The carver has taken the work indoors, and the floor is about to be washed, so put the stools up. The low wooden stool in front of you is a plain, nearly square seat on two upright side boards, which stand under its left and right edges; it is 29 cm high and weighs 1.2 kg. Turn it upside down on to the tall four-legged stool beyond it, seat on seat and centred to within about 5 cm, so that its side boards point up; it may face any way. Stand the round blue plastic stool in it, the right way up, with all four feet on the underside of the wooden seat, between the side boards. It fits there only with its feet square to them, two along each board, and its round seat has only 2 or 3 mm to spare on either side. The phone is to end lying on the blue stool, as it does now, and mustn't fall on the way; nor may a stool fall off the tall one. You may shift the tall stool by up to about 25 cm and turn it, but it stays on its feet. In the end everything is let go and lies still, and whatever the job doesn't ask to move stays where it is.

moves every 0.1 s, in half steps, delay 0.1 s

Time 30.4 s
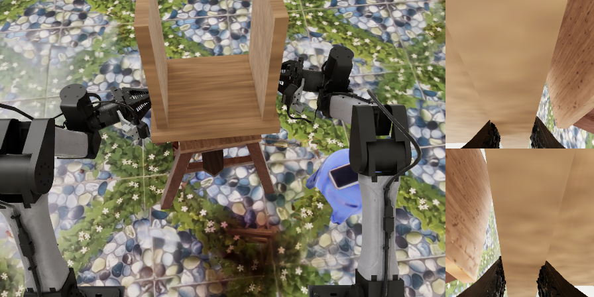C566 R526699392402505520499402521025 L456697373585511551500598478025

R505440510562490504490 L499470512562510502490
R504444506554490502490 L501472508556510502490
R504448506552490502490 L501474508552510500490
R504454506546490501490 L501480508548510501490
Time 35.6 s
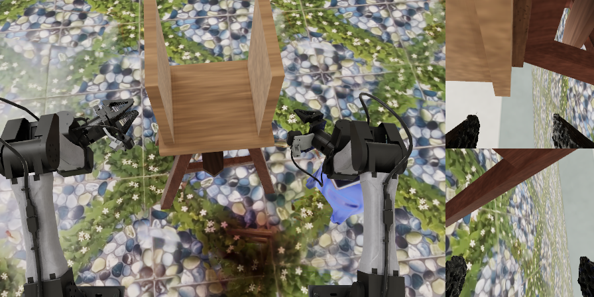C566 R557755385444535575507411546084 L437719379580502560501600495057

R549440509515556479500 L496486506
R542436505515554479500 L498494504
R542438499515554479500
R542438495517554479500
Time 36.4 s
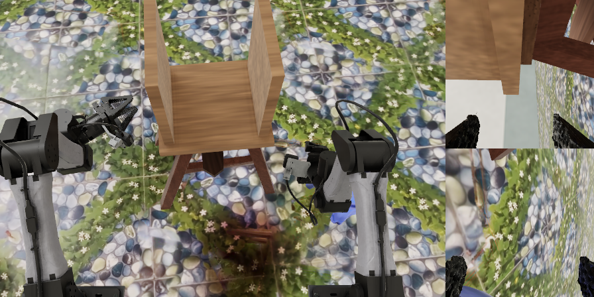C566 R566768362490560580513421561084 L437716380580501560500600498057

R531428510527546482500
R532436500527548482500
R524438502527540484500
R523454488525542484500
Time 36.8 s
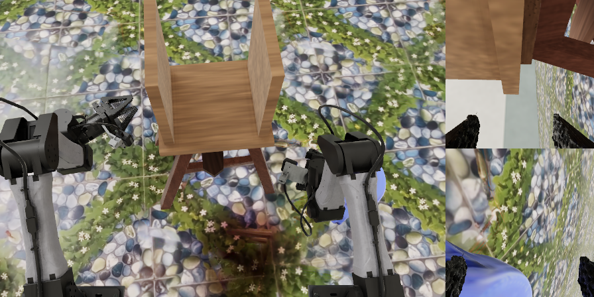C566 R569767356509560579516421559084 L437716380580501560500600498057

R528468476525550482500
R527482462525556478500
R525490456526558476500
R529494462534560475500
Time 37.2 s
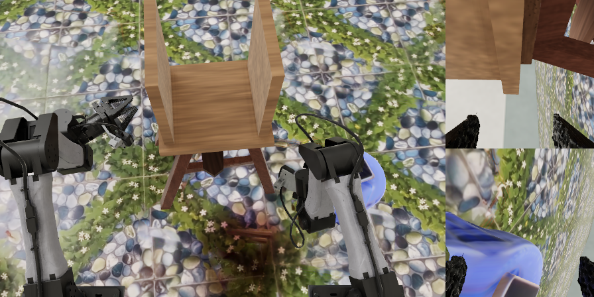C566 R570771348528558576518419555084 L437716380580501560500600498057

R534496470540560475500
R532500478544560475500
R530502478546558473500
R530506478544554473500
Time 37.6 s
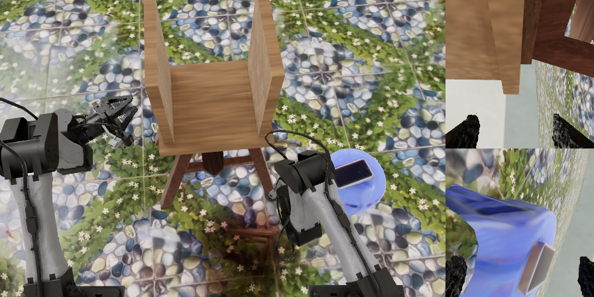C566 R572778340551546573519412543084 L437716380580501560500600498057

R528504476540548473500
R526498476536542475500
R523490484532534478500
R519486491529528482500
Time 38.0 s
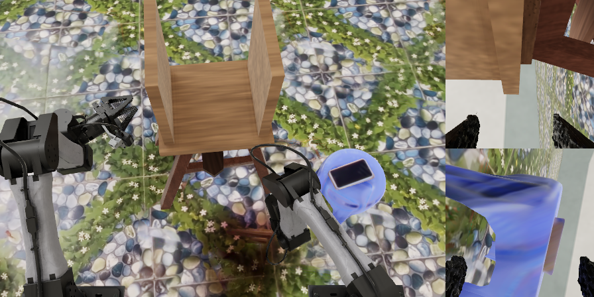C566 R576785336567530567516405527084 L437716380580501560500600498057

R516482495525524484500
R512478497523522486500
R508478499523520486500
R506480502521518488500
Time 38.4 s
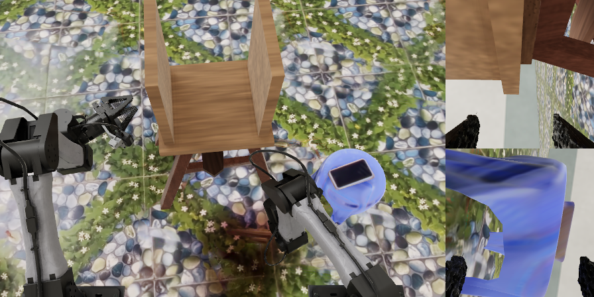C566 R578788334574522564512403520084 L437716380580501560500600498057

R506482500521516488500
R504478500519516489500
R500472504517514491500
R499464508515512491500
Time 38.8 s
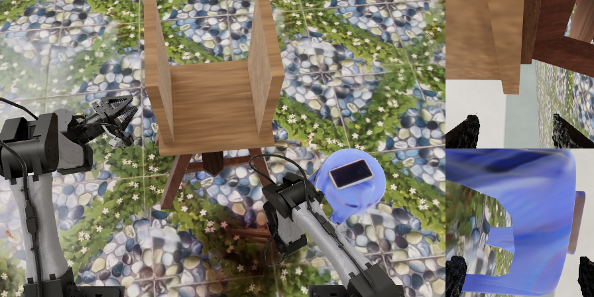C566 R580791332577518561510402516084 L437716380580501560500600498057

R495464512516510493500
R495464512516508493500
R495466512514508495500
R495466510514508495500
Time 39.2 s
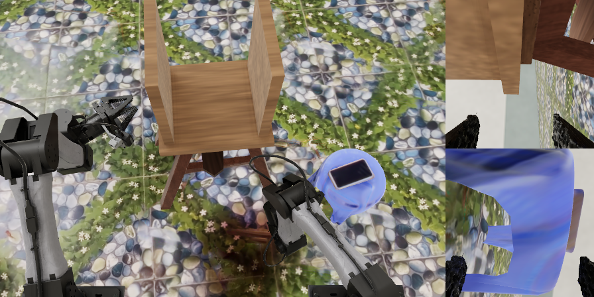C566 R580790332578516561509401515084 L437716380580501560500600498057

R495470510512508495500
R493474513512506497500
R491478513508504499500
R491484513506502502500
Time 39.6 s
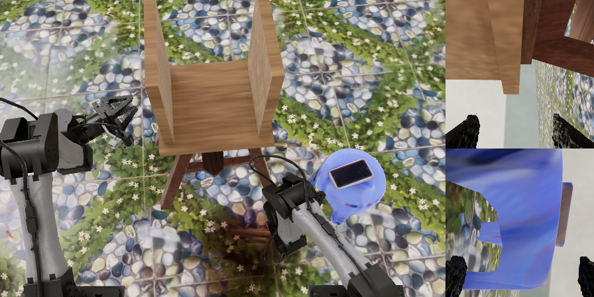C566 R581788332580512559507401511084 L437716380580501560500600498057

R491490513
R491492515
R496498506
hold
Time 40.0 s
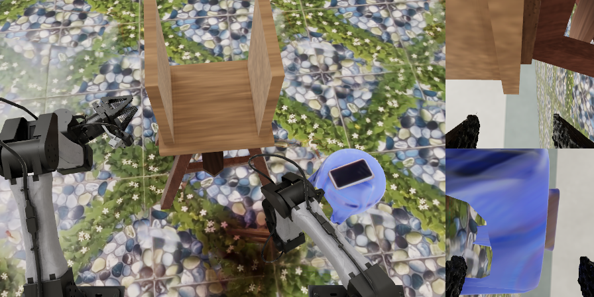C566 R579786334580510559507401508084 L437716380580501560500600498057

R502506498
R500506498
R500504498
hold
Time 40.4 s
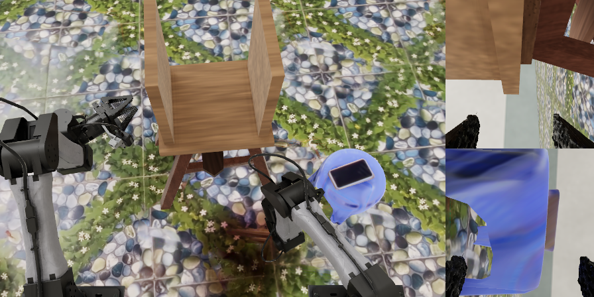C566 R579786334580511559508401508084 L437716380580501560500600498057

hold
hold
hold
R511500507500508500500
R523498514500518500500
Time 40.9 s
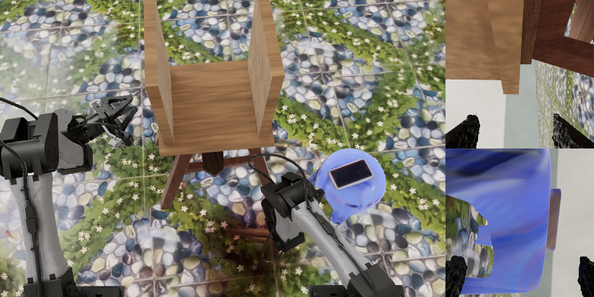C566 R579786334580511558508401508084 L437717380580501560500600498057

R533498518500524500493
R541496519500528498493
R547498513500524498492
R551502506498520496500
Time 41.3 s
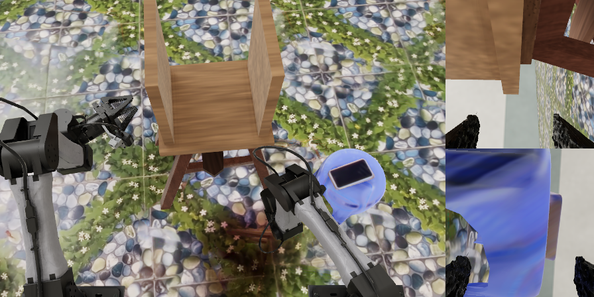C566 R582786338585512552510401507077 L437717380580501560500600498057

R546502501498514494500
R538502501498508494500
R530504500498504494485
R528508492496502496485
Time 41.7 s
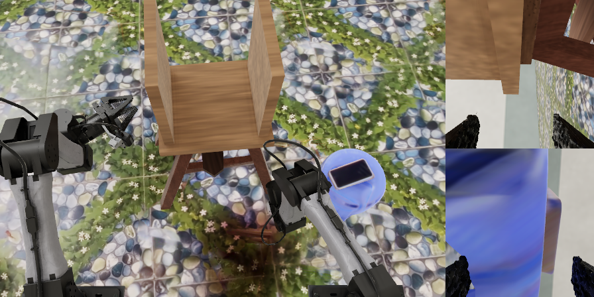C566 R586784341588511547510401506070 L437717380580501560500600498057

R525514482494502496460
R523518478494502496460
R522516476494502496460
R520514476496504496466
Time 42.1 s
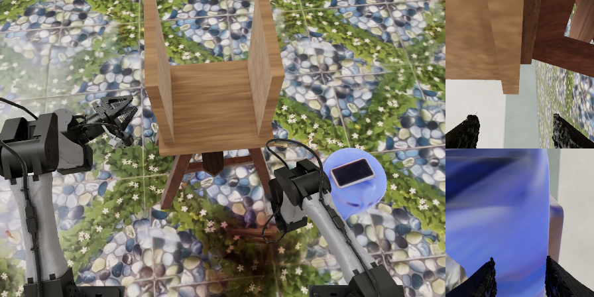C566 R587784342587511547510401505035 L437717380580501560500600498057

R520514474496504496466
R518512477496504496466
R514502477494504496490
R511494481494504498490
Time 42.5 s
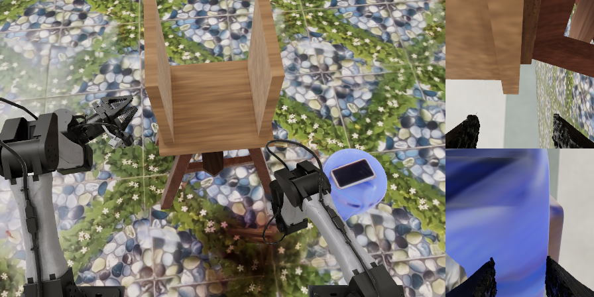C566 R587784341587511547509401505036 L437717380580501560500600498057

R507486487
R503478492
R496460506
R491442517498500500490
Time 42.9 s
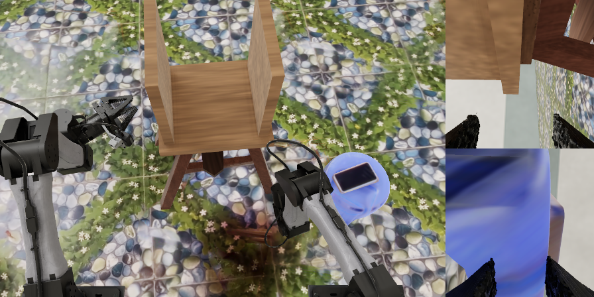C566 R589784337588511546509401506036 L437717380580501560500600498057

R486424525
R482410531504500500490
R480420533510502497490
R482432535516504497490
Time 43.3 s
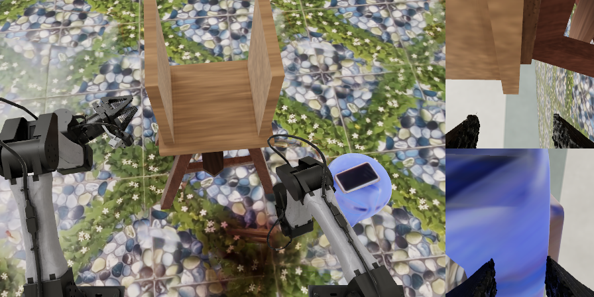C566 R589779336586516548510402515036 L437717380580501560500600498057

R484446531518506497490
R484448529518506497490
R484448531520506499490
R484448531520506497490
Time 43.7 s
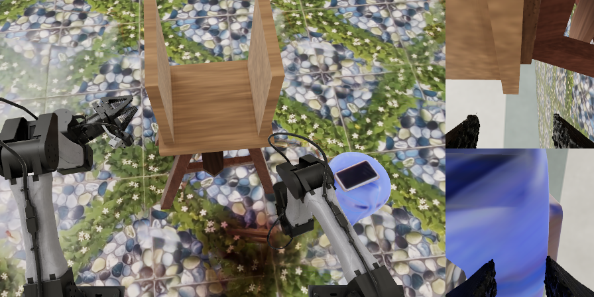C566 R589778336586516548510402516035 L437717380580501560500600498057

R486450529518506497490
R491456521516506497490
R495466510514508497490
R498478500510506497490
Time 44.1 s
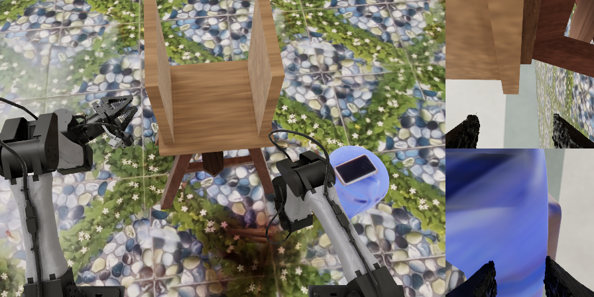C566 R588774341586514548510401511035 L437717380580501560500600498057

R501492492504504498490
R501502490
R500504494
R498504498
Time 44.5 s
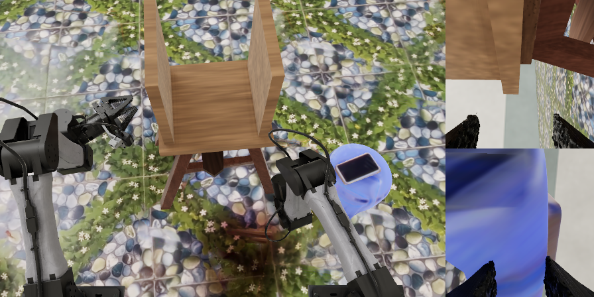C566 R588771340588511546508401508035 L437717380580501560500600498057

R498506500
R500506500
R502506500
R502506498
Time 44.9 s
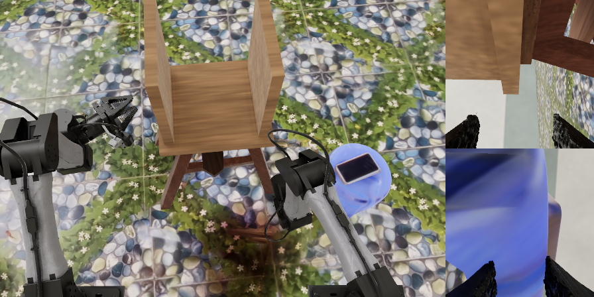C566 R587771340588511547509401506035 L437717380580501560500600498057

R498474500496498498490
R492444505496496498490
R483400513498492498490
R472372530502490500490
R463354539504486502490
